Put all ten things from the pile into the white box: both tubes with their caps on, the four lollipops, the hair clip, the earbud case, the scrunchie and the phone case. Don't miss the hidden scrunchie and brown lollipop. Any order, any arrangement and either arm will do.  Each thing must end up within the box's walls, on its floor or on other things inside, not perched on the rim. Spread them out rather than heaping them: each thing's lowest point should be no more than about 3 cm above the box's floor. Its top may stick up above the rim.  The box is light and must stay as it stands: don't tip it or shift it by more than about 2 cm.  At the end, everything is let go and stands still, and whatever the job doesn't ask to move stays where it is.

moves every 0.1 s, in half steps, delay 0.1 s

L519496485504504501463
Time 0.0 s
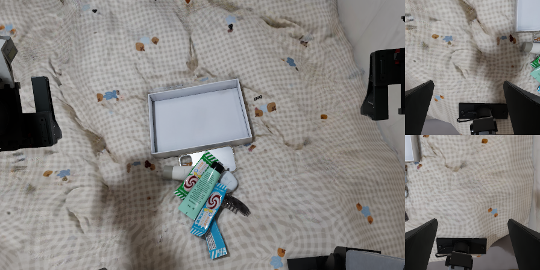C569 R577619313495587549599499511087 L424619298494587549599501510087

L540494470508506501463
L562506460508512499480
L571516456506514499500
L588540452501516496500
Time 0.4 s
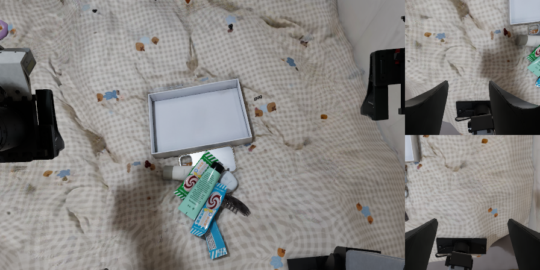C569 R577619313495587549599499511087 L431621294498587549600500503051

L602558453497520493500
L611568448494520491500
L613566447494520491500
L615566447494518489500
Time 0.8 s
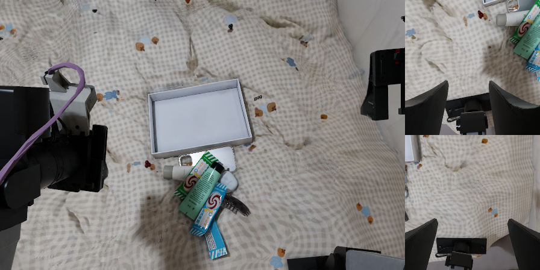C569 R577619313495587549599499511087 L450632285509589545599497485051

L617566447494518489500
L617568447492516488500
L617568447490514488500
L617584449485514493500
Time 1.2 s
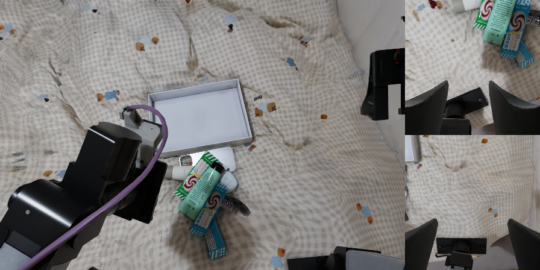C569 R577619313495587549599499511087 L471645276522590537594491467051

L614600451480514497500
L597610454480514497500
L581610455481514495500
L548594468485514493500
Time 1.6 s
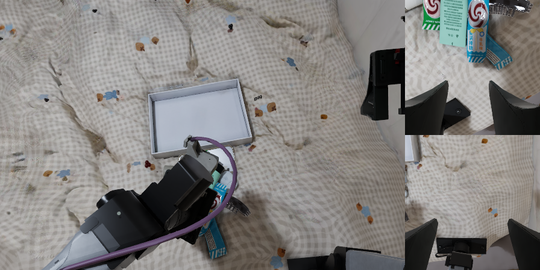C569 R577619313495587549599499511087 L491663269529592526588486454051

L524586480487514494500
L508566487490510496500
L504548489494508497500
L503524494
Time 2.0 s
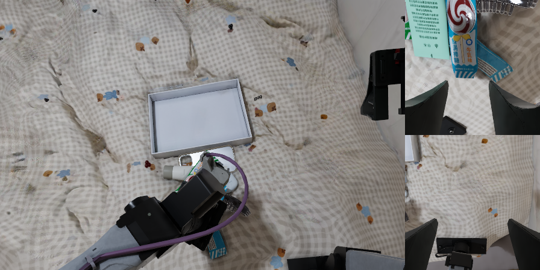C569 R577619313495587549599499511087 L495677266532593520585482451051

L503510496500502500500
hold
hold
hold
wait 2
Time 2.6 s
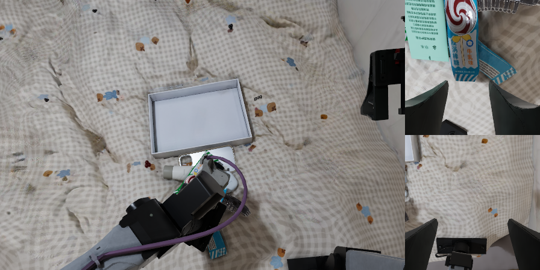C569 R577619313495587549599499511087 L495679265532593519585482450051

hold
hold
L500504500500502498500
L498510498500504498500
L495516495498506500500
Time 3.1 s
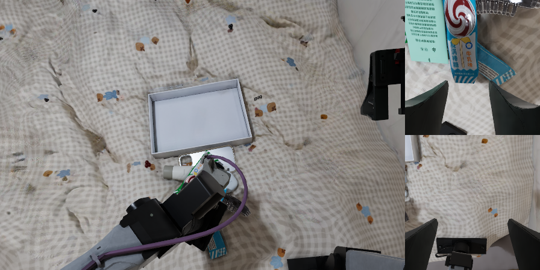C569 R577619313495587549599499511087 L495679266533592520584481450051

L495516493498508500500
L499516496498508498500
L499518496
L499520494
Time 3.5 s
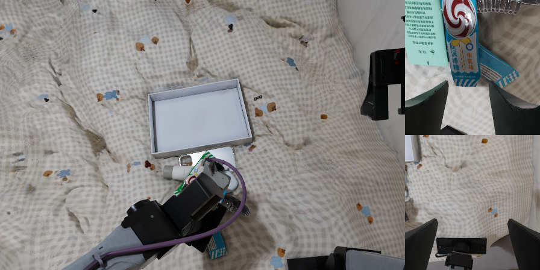C569 R577619313495587549599499511087 L495682265533592520583481447051

L497520495
L497518495
L499516496
L499516496
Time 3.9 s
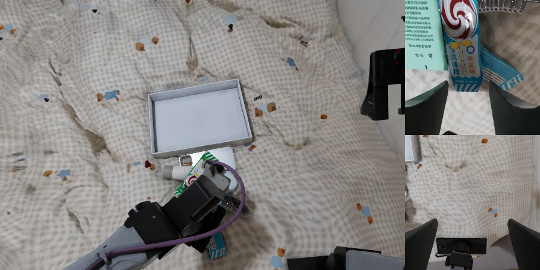C569 R577619313495587549599499511087 L495685265534592519582481447051

L499518496
L497520495
L497520495
L499518496
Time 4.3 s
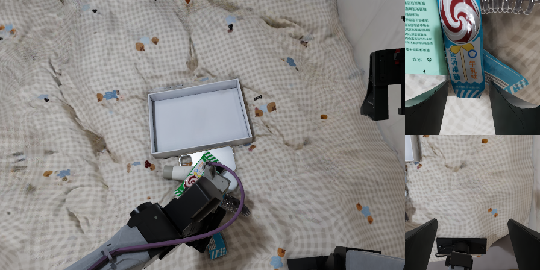C569 R577619313495587549599499511087 L495688265534592519582481447051

L499516496
L499512496
L500500500500500500500
hold
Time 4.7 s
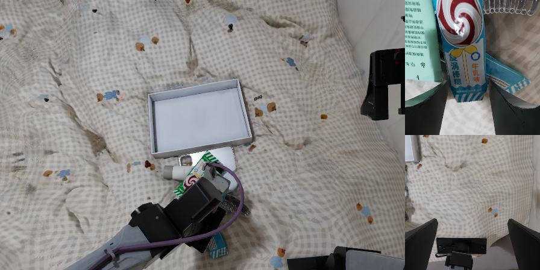C569 R577619313495587549599499511087 L495689265534592519582481447051

L500498500
L498496502
L498494502
L498492502
L498490500
L498490500
L498490502500500500460
L498490502500498500460
L499490504502500498464
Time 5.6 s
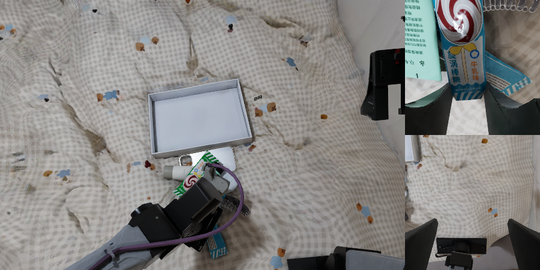C569 R577619313495587549599499511087 L495689265533592518582481447037

L501490504502500498464
L501490504502500498464
L501490504
L499490504
L507452516507498493490
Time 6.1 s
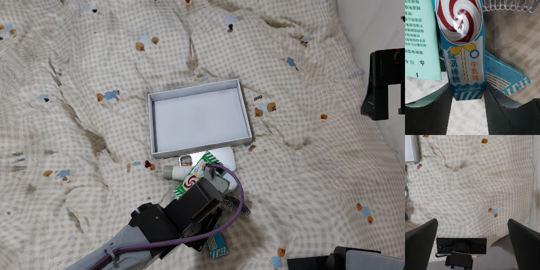C569 R577619313495587549599499511087 L495689265533592518582481447037

L516416525513500486490
L512410557512492492490
L504422584508482499490
L483450619503470509490
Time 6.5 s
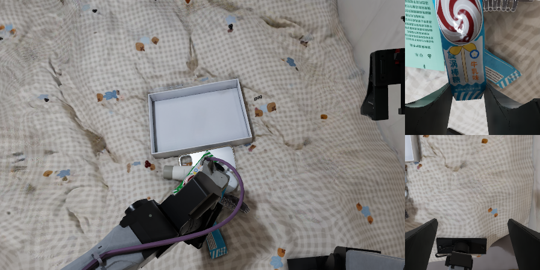C569 R577619313495587549599499511087 L495680268534592521584481449037

L471472641502460513490
L466480660502452513490
L463486664502448514490
L462490668502448514490
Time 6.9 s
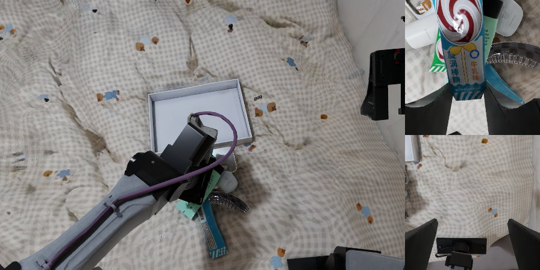C569 R577619313495587549599499511087 L491677290522594524594486469037

L460492668503446515490
L461504666503446515490
L459518663503444515490
L464552638504450513490
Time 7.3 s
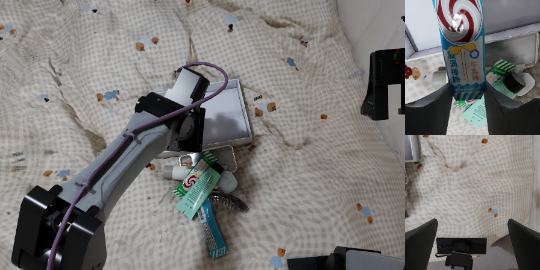C569 R577619313495587549599499511087 L486679316507596527600494495037

L466580612504456513490
L473594562500470510490
L476598530499482508490
L482574511499490506490
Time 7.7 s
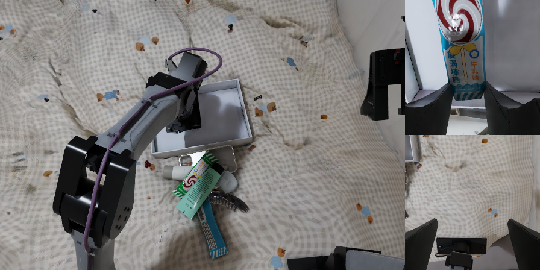C569 R577619313495587549599499511087 L482693331497596527599499513037

L480562499497492506490
L480550497497492506490
L482542497497492504490
L489530496495494503490
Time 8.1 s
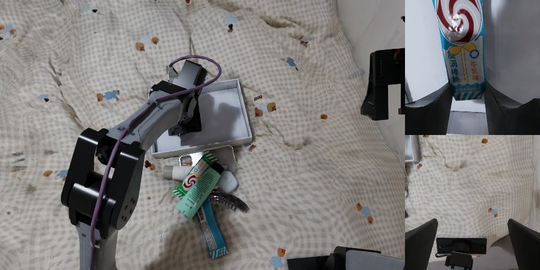C569 R577619313495587549599499511087 L482701332497596527599500514037

L493524493496496501490
L493524493
L493524493
L493524493496496501490
L493524493496496501490
L493524493496496501490
L493524493496496501490
L493524493496496501490
L493524493496496501490
L493512493496496501514
L493498493496496501511
L499448508502496498509
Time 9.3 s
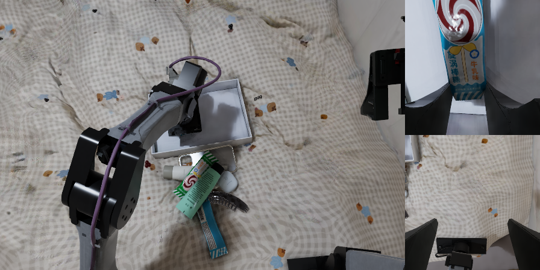C569 R577619313495587549599499511087 L482702332496596527599500515042

L510400524511498494500
L520360526517510493500
L528330527526522492500
L533328485523542498500
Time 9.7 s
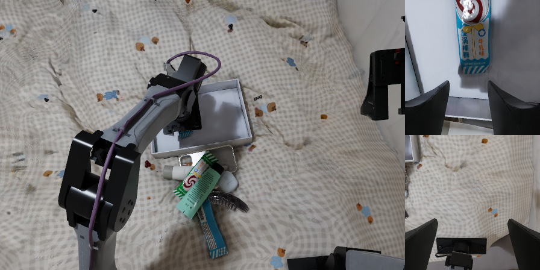C569 R577619313495587549599499511087 L481693331494597525599502514047

L543344443520560503500
L556380402517570509500
L558414378516572513500
L554456367512570514500
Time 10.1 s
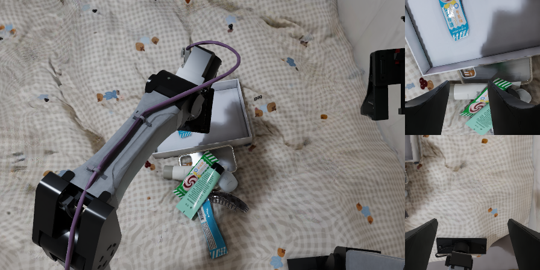C569 R577619313495587549599499511087 L489670321503594535599503485047

L547480372511564516500
L536502401512554514500
L529516426512544510500
L511528461509526508500
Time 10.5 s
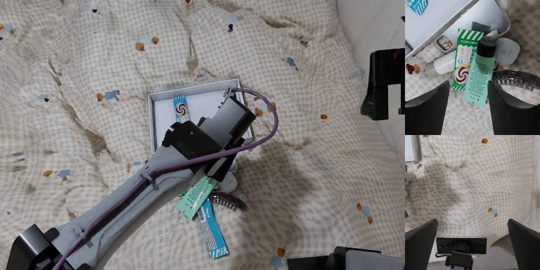C569 R577619313495587549599499511087 L499669300510593536587509451047

L497536483505514509500
L489532496499504508500
L488530500495500507500
L492524501495498505500
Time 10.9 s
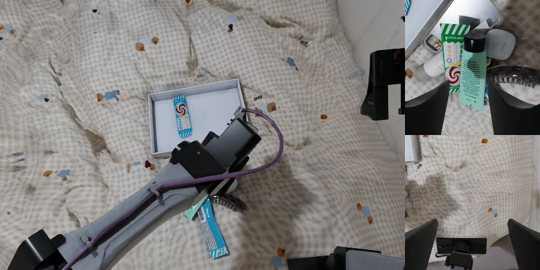C569 R577619313495587549599499511087 L500674296511593536582512444047

L494520499497498506500
L496512499
L496510501
L494510501
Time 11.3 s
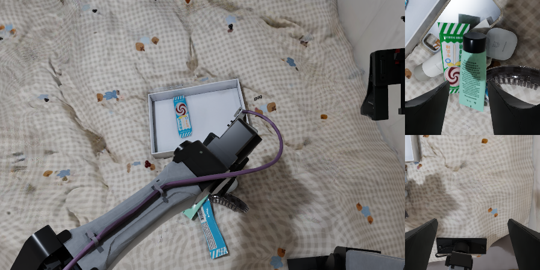C569 R577619313495587549599499511087 L500676295509593535582512444047

L494508501
L494510501
L493508503
L493508503
L494508501
L496508501
L494508501
L494508501
L494508501
L494508501
L493508503
L496508501
L496506501
L496504501
L496504501
L498504502
L498504502
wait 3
L498508500500500500509
L496512497500500500509
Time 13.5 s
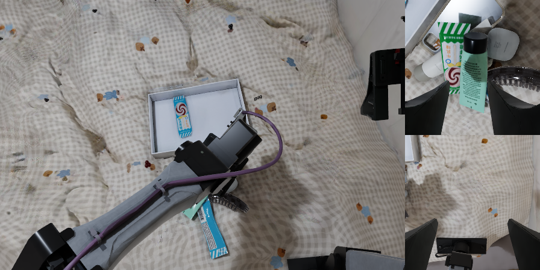C569 R577619313495587549599499511087 L499677295509593535582513444049

L495516495500500500506
L497516495
L496512497
L498512500
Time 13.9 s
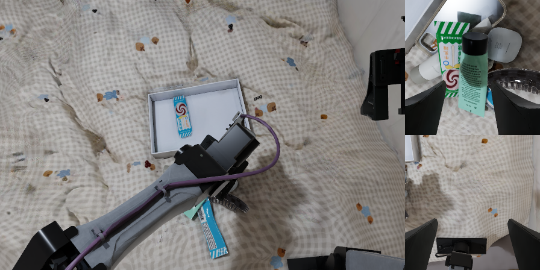C569 R577619313495587549599499511087 L499680295508593535582513444056

L500512500
L500514498
L498516498
L498518500
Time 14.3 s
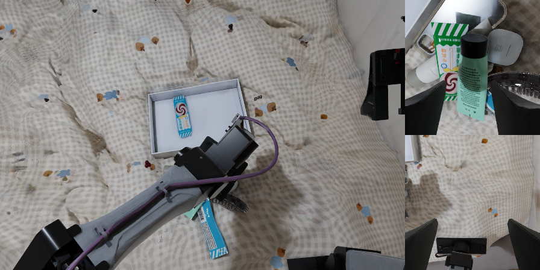C569 R577619313495587549599499511087 L499682295509593535582513445056

L498518500
L500518500
L498516498
L498514498
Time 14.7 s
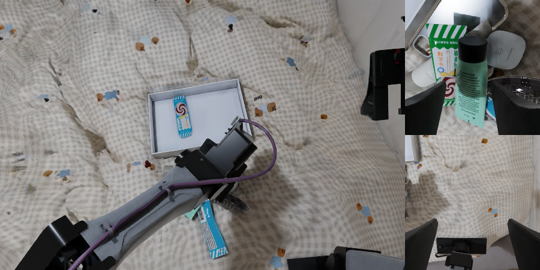C569 R577619313495587549599499511087 L499685295509593535582513445056

L500514498
L500516500
L500518500
L498518500
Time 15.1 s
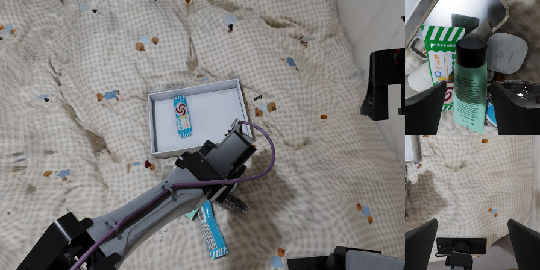C569 R577619313495587549599499511087 L499688295509593535582513445056

L498518498
L498518498
L499518496
L499516496
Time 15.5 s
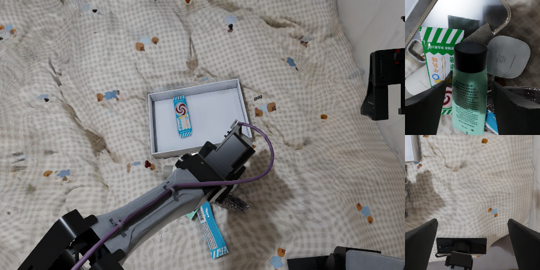C569 R577619313495587549599499511087 L499690295509593536582513445056

L500500500500500500500
hold
L500498500
hold
L500498498500500500460
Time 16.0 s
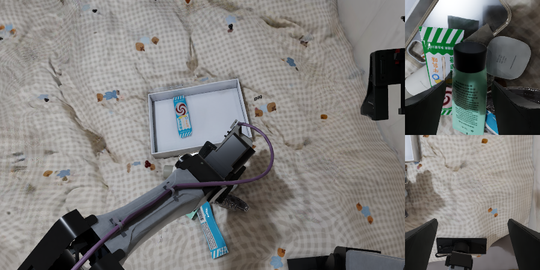C569 R577619313495587549599499511087 L499690295509593536582514445057

L502498498500500500460
L500498500500500500461
L500498500500500500462
L500498500500500500462
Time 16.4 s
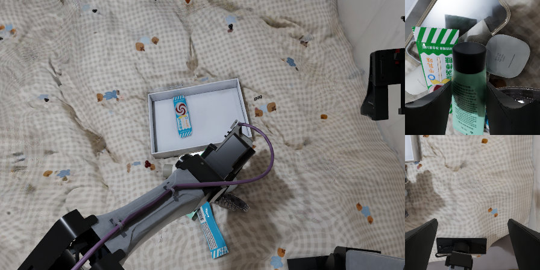C569 R577619313495587549599499511087 L499690295509593536582514445039

L500498500500500500462
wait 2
L506460509505500495490
L513422520510500490490
L503408541508490487490
L498396569509482481490
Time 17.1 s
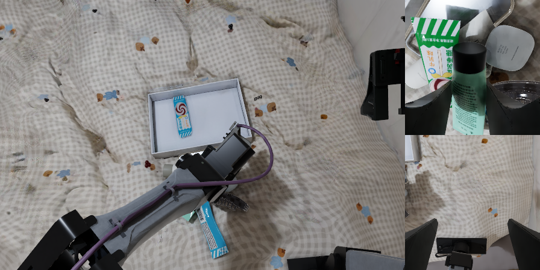C569 R577619313495587549599499511087 L497688294506594534582514445039

L470418600505464481490
L452444613497454481490
L439468625495448483490
L437484627491446482490
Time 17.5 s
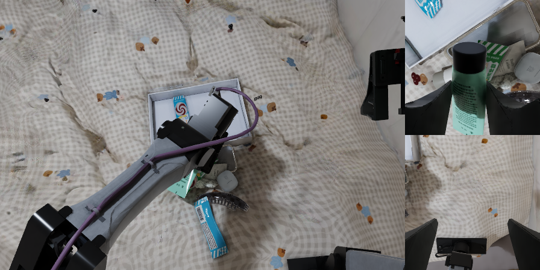C569 R577619313495587549599499511087 L489679309503593536592511463039

L435488629493444481490
L438484633496442479490
L441506630498442479490
L444528624498442479490
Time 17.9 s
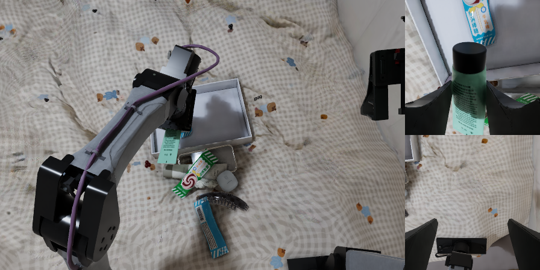C569 R577619313495587549599499511087 L475680330496596529600506493039

L459568584495460485490
L473594552494476489490
L493588527497490491490
L505574517499496492490
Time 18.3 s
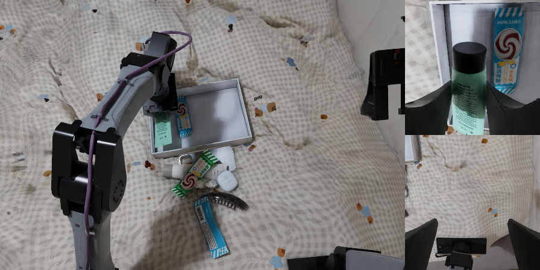C569 R577619313495587549599499511087 L466694343493597525599503514039

L505554505499498492490
L502546498497498493490
L503536496497498493490
L502530498499498494490
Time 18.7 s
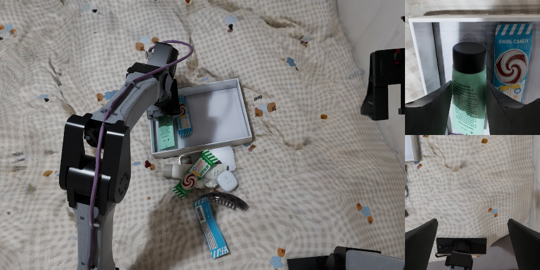C569 R577619313495587549599499511087 L467704344494597525599502514039

L502520498
L504520499498498498490
L505520497
L504520499
